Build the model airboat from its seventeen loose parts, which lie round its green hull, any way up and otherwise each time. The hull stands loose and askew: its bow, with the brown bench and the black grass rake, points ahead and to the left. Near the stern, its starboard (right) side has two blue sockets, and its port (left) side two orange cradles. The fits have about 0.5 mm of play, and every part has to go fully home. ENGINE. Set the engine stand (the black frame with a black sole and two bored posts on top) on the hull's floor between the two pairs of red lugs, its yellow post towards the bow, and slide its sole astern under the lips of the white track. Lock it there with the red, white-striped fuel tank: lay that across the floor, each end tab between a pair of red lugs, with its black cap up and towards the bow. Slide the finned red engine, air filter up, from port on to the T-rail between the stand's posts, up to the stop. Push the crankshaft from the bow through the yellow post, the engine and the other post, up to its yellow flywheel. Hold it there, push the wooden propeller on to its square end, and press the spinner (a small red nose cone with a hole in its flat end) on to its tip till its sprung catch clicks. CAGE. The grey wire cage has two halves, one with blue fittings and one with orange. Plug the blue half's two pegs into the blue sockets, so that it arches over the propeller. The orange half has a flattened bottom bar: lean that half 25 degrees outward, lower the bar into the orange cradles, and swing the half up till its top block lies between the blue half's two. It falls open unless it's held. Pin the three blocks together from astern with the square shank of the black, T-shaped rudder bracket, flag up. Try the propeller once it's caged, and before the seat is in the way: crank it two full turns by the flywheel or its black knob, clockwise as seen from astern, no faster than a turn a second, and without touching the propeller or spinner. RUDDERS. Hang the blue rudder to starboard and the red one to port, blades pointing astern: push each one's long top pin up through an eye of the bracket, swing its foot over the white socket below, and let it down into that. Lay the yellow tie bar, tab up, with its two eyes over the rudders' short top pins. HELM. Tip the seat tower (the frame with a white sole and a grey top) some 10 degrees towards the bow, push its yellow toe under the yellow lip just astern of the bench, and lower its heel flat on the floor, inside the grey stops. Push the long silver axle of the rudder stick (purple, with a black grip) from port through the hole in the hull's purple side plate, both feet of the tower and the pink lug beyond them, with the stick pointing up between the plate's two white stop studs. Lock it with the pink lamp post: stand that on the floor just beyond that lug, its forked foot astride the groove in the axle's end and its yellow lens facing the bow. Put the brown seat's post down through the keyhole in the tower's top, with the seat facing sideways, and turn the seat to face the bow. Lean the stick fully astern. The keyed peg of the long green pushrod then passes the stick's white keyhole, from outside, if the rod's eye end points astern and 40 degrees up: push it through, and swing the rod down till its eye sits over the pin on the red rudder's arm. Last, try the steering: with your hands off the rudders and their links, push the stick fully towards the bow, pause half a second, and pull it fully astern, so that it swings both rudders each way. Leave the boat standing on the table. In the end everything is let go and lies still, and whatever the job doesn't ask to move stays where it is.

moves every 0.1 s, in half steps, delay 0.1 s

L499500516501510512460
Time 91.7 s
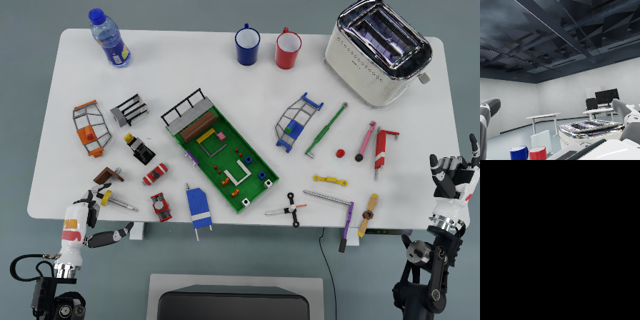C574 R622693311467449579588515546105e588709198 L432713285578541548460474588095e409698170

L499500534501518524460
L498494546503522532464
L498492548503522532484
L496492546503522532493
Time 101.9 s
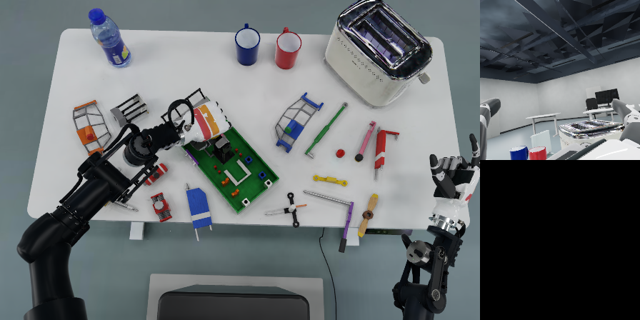C574 R622693311467449579588515546105e588709198 L490724331508599507581490558021e417672261

L504518496
L504518494
L504516496
L504514496
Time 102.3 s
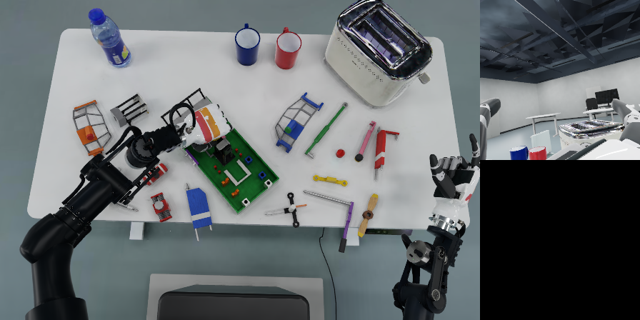C574 R622693311467449579588515546105e588709198 L491726330508599507581490558021e418673261

L504510498
L502506498
L502504498
L502504498
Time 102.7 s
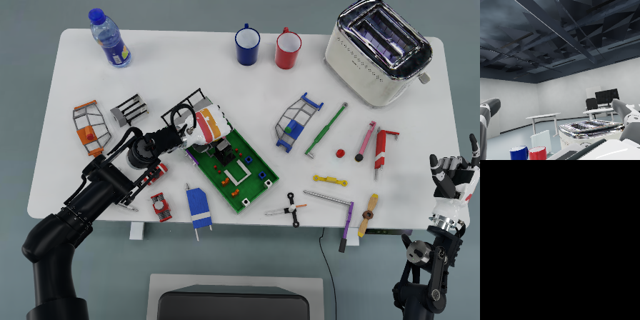C574 R622693311467449579588515546105e588709198 L491727330508599507581490558021e418673261

L502504498
L500504498
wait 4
L500504498
L502510498
L502512498500502500490
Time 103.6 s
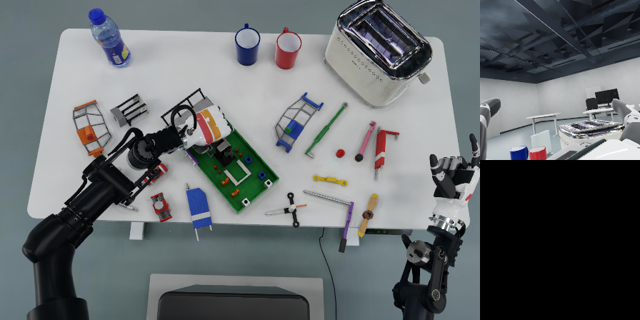C574 R622693311467449579588515546105e588709198 L491729330508599506581490558021e419674261

L502508500
L500508500
L500510500
L500512498
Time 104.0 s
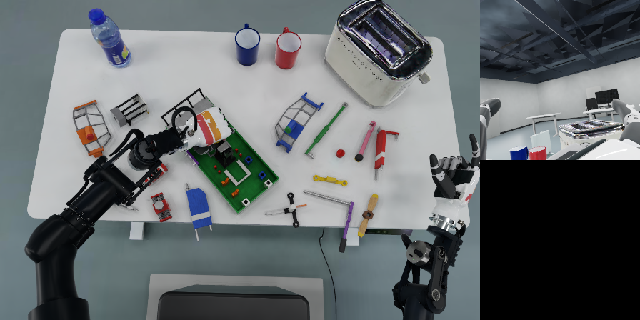C574 R622693311467449579588515546105e588709198 L491730330508599507582490557021e419675261

L500510500
L502508500
L502506500
L502504498
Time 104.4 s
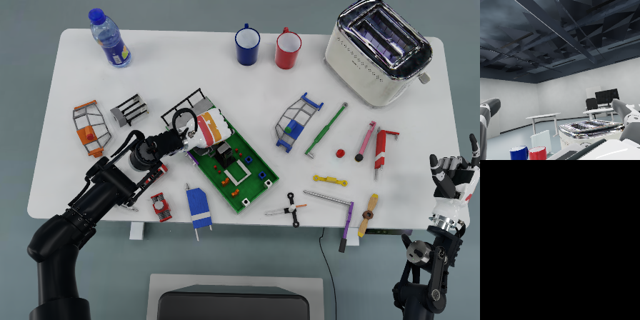C574 R622693311467449579588515546105e588709198 L492732330508599506582490557021e420676261

L500502500
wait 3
L500502496
L502500494
L504500492
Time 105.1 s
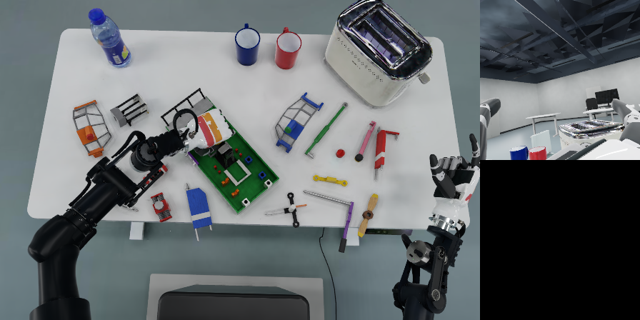C574 R622693311467449579588515546105e588709198 L492732329508599507582489557021e420676261

L502502494
L502502494
L502500494
L502500494
